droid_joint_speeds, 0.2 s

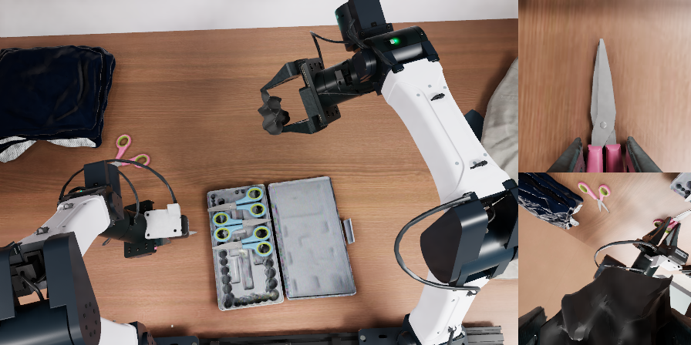R joints 15 113 109 -67 -51 82, 383 -10 266, 0 81 -59, -84 -32 -43, 68. L joints 10 95 40 -37 23 96, 233 224 14, 4 -40 -92, -100 -9 0, 25. Camera 29 33 896, 36 -1 -93, -4 -100 0

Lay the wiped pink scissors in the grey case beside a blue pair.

[0.00, 0.00, 0.00, 0.00, 0.00, 0.00, 0.70, -0.08, -0.59, -0.02, -0.06, -0.03, -0.09, 1.00]
